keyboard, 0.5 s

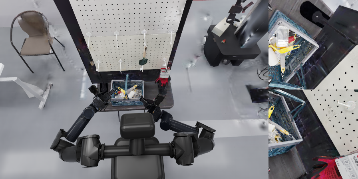R 79 1127 514, -20 45 87, 87 50 -6, 107. L -221 1121 535, 15 74 66, 76 -51 41, 106. Camera 1400, -2 89 46, 100 2 0

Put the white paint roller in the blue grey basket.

esc
